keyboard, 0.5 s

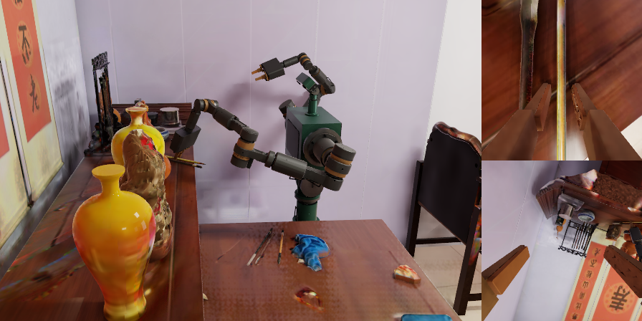R 82 362 2359, -93 35 -11, 23 30 -93, 72. L -283 635 1795, -39 89 23, 48 -1 88, 20. Camera 893, 0 34 94, 100 0 0

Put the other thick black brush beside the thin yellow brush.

L> d40 r44 s6 q1 z40
